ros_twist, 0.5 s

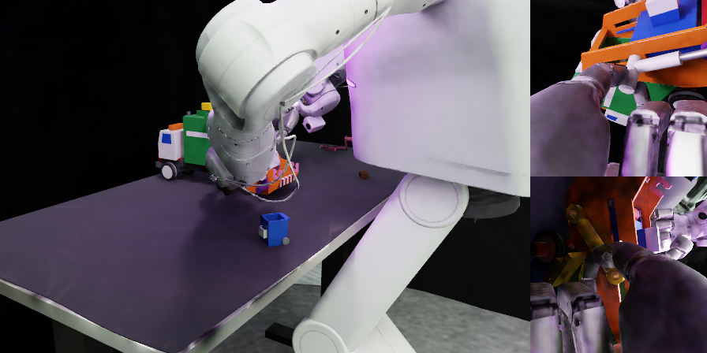R 427 -52 91, -22 66 -72, -97 -11 20, 0, tips -32 -92 190, -31 -96 190, -18 -75 99, 1 -78 91, 19 -87 80. L 423 79 113, 27 -95 14, 54 3 -84, 13, tips -40 85 193, -39 105 193, -17 75 101, 3 76 93, 21 82 84. Camera -227 922 338, 54 -80 -26, -83 -56 0

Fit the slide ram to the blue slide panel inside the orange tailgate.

right_twist: {linear: {x: 0.001, y: 0.003, z: -0.002}, angular: {x: 0.00, y: 0.00, z: 0.00}}
right_gripper: {position: 0.000}
right_thumb: {thumb_x: 0.000, thumb_y: 0.000, thumb_z: 0.000}
right_index: {index_x: 0.000, index_y: 0.000, index_z: 0.000}
right_middle: {middle_x: 0.000, middle_y: 0.000, middle_z: 0.000}
right_ring: {ring_x: 0.000, ring_y: 0.000, ring_z: 0.000}
right_little: {little_x: 0.000, little_y: 0.000, little_z: 0.000}
left_twist: {linear: {x: 0.000, y: 0.000, z: 0.000}, angular: {x: 0.00, y: 0.00, z: 0.00}}
left_gripper: {position: 0.000}
left_thumb: {thumb_x: 0.000, thumb_y: 0.000, thumb_z: 0.000}
left_index: {index_x: 0.000, index_y: 0.000, index_z: 0.000}
left_middle: {middle_x: 0.000, middle_y: 0.000, middle_z: 0.000}
left_ring: {ring_x: 0.000, ring_y: 0.000, ring_z: 0.000}
left_little: {little_x: 0.000, little_y: 0.000, little_z: 0.000}
